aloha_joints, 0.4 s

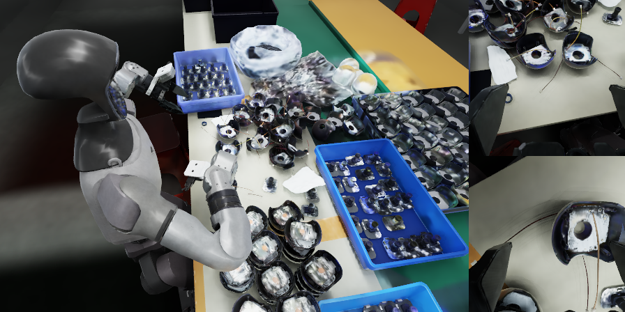R joints -64 -44 64 -35 -11 35 79, 186 -26 76, -7 22 -97, 61 78 14, 81. L joints 18 40 70 -47 -16 74 -81, 165 271 168, 73 -34 -59, -39 -92 4, 81. Camera 105 -407 697, 21 61 -77, 94 -33 0
[0.313, 0.704, 1.215, -0.828, -0.278, 1.289, -1.419, 1.00, -1.117, -0.773, 1.109, -0.605, -0.191, 0.611, 1.372, 1.00]

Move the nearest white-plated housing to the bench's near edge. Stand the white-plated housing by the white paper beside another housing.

[0.207, 0.780, 1.007, -0.763, -0.232, 1.217, -1.401, 1.00, -1.117, -0.773, 1.109, -0.605, -0.192, 0.611, 1.372, 1.00]
